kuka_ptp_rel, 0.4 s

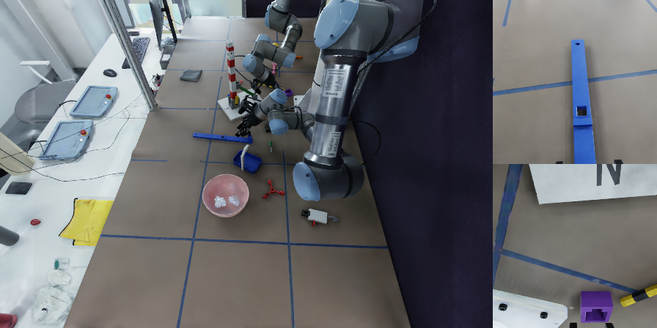R joints 23 -43 90 -132 132 29, 216 -106 78, -60 -29 -75, 44 -90 0, 29. L joints -20 -102 -107 -118 -67 -68, 447 241 75, 62 -6 -79, -11 -99 -2, 48. Camera 360 1117 1016, 3 -58 -82, -100 -4 -2

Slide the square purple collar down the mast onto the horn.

R: PTP_REL {A1 0.09, A2 -0.66, A3 0.51, A4 0.24, A5 -0.01, A6 -0.03}
L: GRIP(47.8)
